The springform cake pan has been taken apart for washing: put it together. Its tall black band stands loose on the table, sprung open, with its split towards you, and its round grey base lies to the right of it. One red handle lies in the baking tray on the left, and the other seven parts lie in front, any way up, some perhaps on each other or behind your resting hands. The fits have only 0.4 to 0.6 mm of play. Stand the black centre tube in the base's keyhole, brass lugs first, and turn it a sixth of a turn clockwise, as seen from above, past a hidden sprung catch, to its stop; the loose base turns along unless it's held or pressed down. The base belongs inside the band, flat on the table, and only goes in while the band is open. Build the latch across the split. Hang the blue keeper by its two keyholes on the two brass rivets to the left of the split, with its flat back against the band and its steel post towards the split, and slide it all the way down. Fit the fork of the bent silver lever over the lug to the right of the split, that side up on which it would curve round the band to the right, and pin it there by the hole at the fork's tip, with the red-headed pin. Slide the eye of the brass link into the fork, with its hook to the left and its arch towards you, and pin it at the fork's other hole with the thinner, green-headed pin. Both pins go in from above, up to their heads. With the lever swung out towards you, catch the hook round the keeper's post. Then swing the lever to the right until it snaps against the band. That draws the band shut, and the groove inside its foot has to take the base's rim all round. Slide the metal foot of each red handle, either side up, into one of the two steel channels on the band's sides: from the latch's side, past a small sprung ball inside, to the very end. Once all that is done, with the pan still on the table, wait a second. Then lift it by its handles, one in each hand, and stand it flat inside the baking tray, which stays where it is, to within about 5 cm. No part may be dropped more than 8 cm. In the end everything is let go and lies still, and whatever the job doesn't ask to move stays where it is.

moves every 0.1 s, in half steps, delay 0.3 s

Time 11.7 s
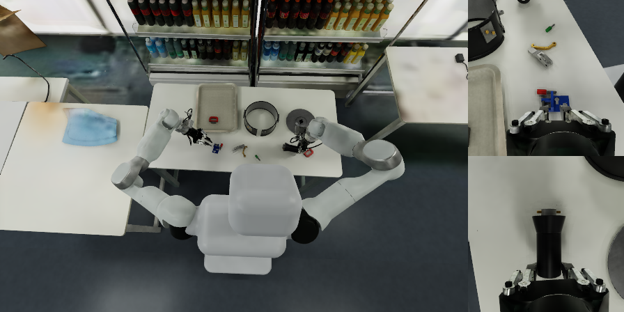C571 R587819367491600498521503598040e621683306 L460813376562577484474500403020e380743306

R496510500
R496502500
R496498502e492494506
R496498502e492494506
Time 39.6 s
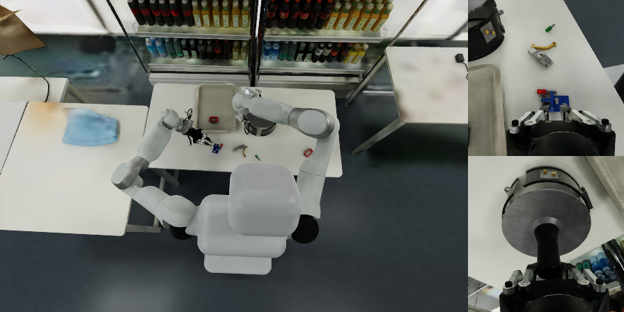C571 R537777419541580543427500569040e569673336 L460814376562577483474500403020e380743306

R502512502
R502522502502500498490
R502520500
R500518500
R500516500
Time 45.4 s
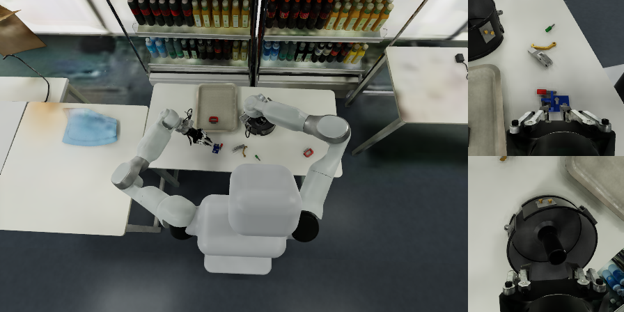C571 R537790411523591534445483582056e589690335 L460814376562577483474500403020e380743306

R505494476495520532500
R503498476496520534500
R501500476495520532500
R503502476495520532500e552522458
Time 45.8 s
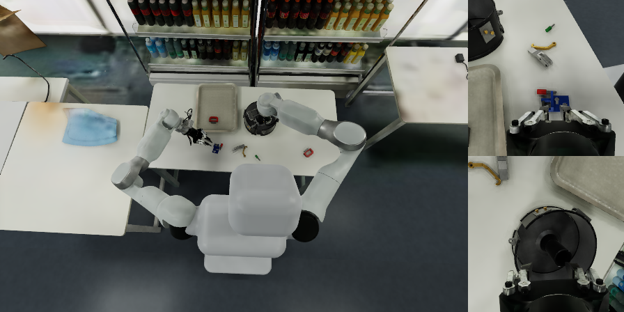C571 R537789406505595530462474589056e602693329 L460814376562577483474500403020e380743306

R501504476495518532500e550520456
R507506476495518532500
R505510476495520532500
R503512476495520532500
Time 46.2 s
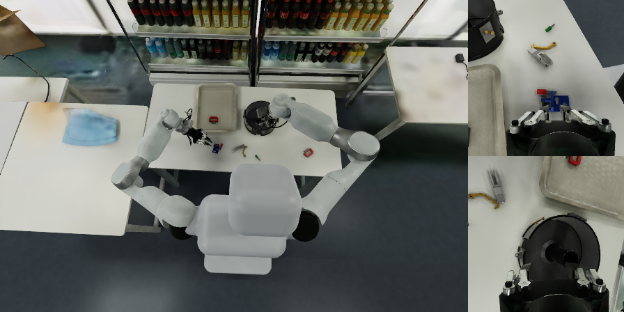C571 R538789402486595527483470594056e613699320 L460814376562577483474500403020e380743306

R503514474495518532500
R503516474495518532500e538520446
R503520476495520532500e534516448
R507524474495520532500
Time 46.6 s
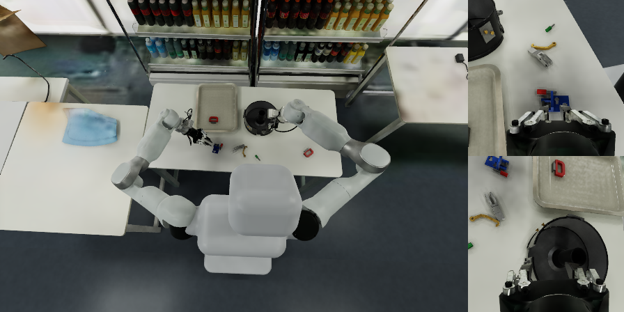C571 R539790397468591528503472596056e623705310 L460814376562577483474500403020e380743306

R509526472493520532500
R505526474493520532500
R503524478495520532500
R505526476495518530500e516504459
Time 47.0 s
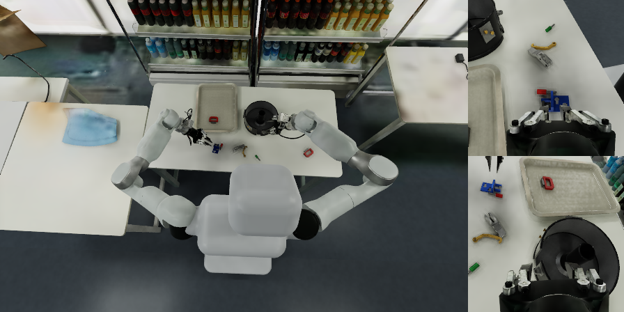C571 R540794393452582532523477595056e630710299 L460814376562577483474500403020e380743306

R505518482497510518500e509490480
R507518484497510514500
R501510488497512518500
R505518484495510516500
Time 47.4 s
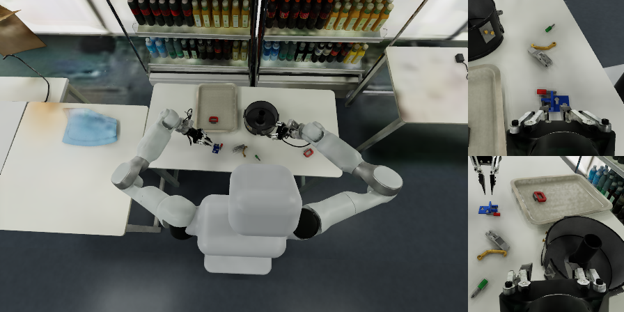C571 R540798389439571536539487591056e634714290 L460814376562577483474500403020e380743306

R501514488497508512500
R504512490499508512500e502490494
R501514488499508514500e502486496
R505516486497510514500
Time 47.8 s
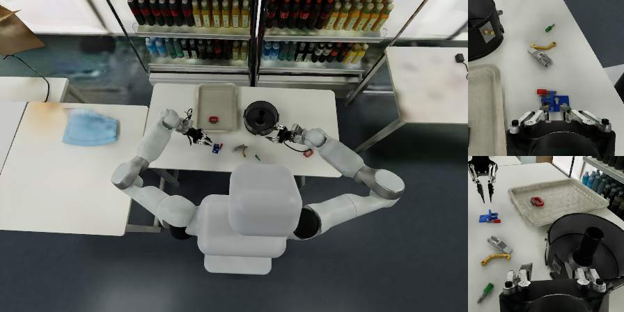C571 R541799387434564540547493588056e636714287 L460814376562577483474500403020e380743306

R506512490496508510500
R504508492498504504500
hold
hold
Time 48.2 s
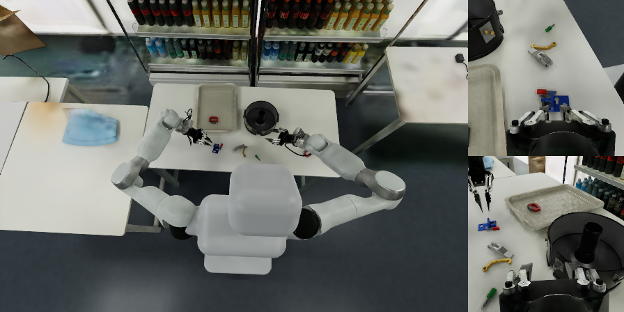C571 R541801385431558543552499585056e636713285 L460814376562577483474500403020e380743306

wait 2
L516512497
L530520493
L532520489
L526518491500504500500e502492510
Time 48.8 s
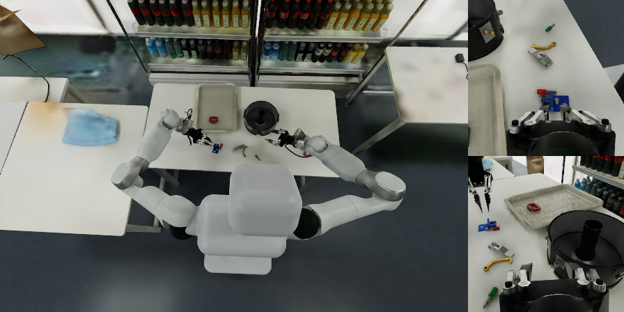C571 R541802385431557544553499585056e636714284 L461814376562577484474500403020e380743306

L520518495e503488512
L516516495
L516512495
L516510497
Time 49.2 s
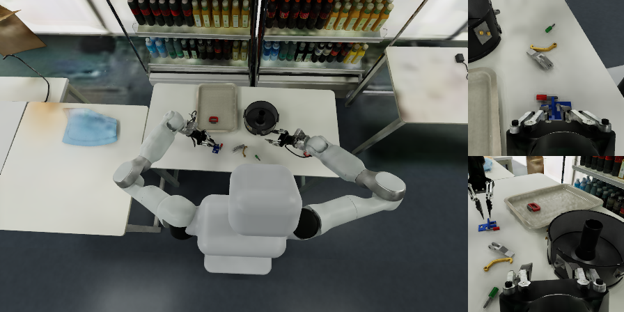C571 R541802385431557544553500585056e636714284 L466818375562577483474500404020e381743307

L514512495
L512514495e500492508
L512516495e500488508
L506508498
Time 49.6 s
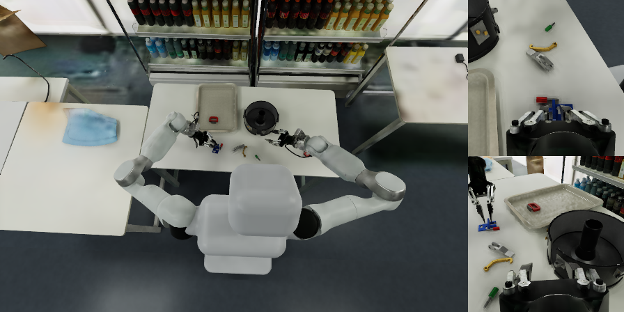C571 R541802385431557544553500585056e636714284 L468820374562577483473501404020e381743308

L500502500500500500481
L500500502500500500481
L500500502500500500489
hold
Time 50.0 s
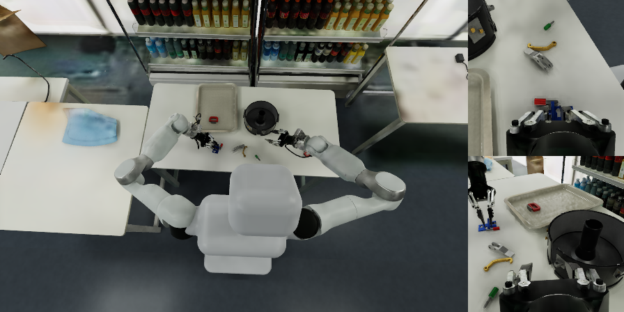C571 R541802385431557544553500585056e636714284 L470822373562577483473500404016e382742309

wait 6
L502474500
L502450500502500500497
L510446508516512503497
L519458511526522507497
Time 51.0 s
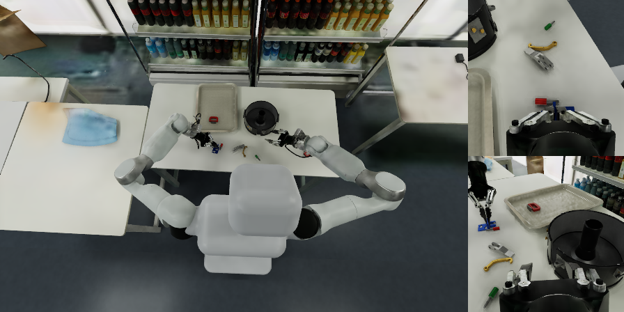C571 R541802385431557544553500585056e636714284 L470821373562577483473500404005e381742310

L530472509528526507497
L531486511528526505497
L530494509528526505497e505484516
L528496509530526507497e503484514
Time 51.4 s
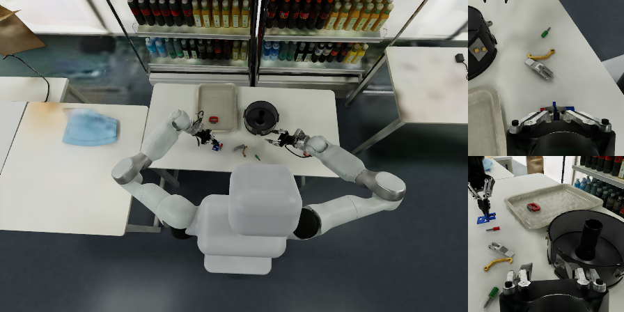C571 R541802385431557544553500585056e636714284 L472813375557581486463510407005e381738310

L528496507530528509497
L530496507528528507497
L532496507528526505497
L530498507528526507497
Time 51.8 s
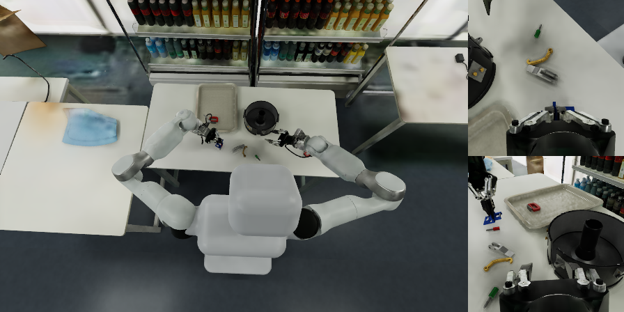C571 R541802385431557544553500585056e636714284 L477813378551586494446526420005e382736313

L530498505528526507497
L532496507528526505497
L530496507528526507497
L530498507528528507497
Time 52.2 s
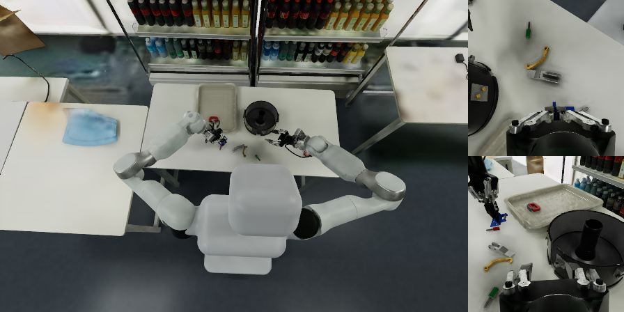C571 R541802385431557544553500585056e636714284 L482813380546589503431538439005e383736315

L532496507528528505497
L530498507528526507497
L530498505528526507497
L532496505528526505497
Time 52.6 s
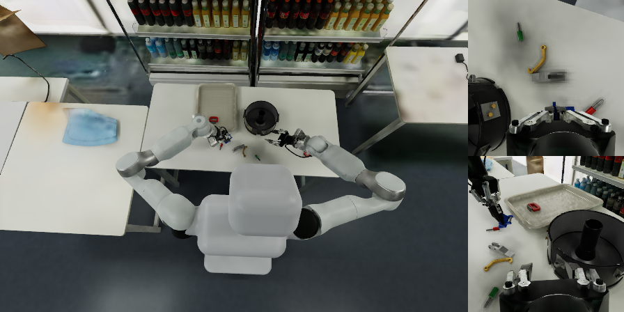C571 R541802385431557544553500585056e636714284 L487813382543589513419544462005e385736317

L530498505528526507497
L530500503526528507497
L532500503526528507497
L528498507528526507497
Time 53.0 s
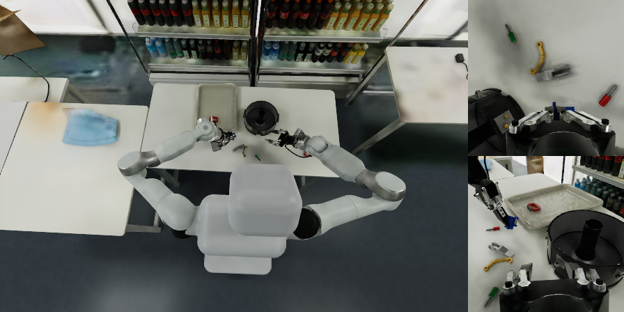C571 R541802385431557544553500585056e636714284 L493813385541588525412545488005e386737318

L532498505528526505497e506514500
L530500503526526505497e506516498
L530502501526526507497
L530500503526526507497
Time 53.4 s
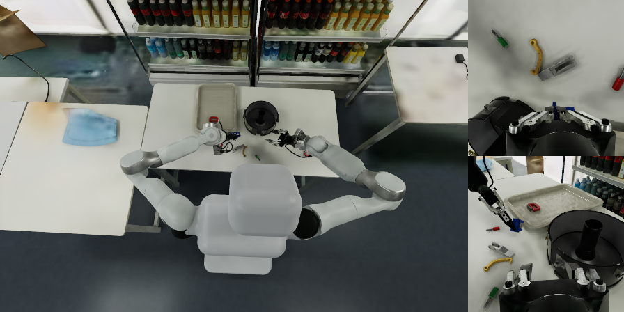C571 R541802385431557544553500585056e636714284 L498812388542584535409540515005e387738319

L530502501526526507497
L528502503526526507497
L530502503526526507497
L526502505526524505497
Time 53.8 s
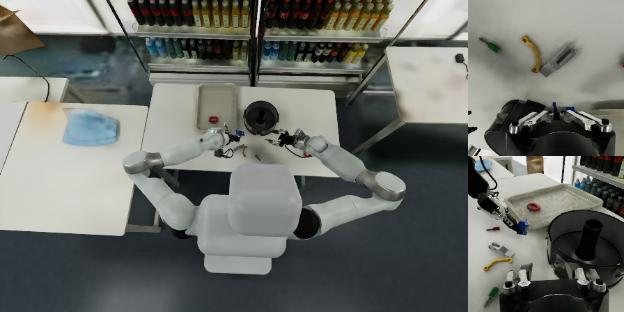C571 R541802385431557544553500585056e636714284 L504812390545578543413529539005e388739320

L516500501516516503497
L512502501512512503497
L516498507516514503497
L516500505514514503497
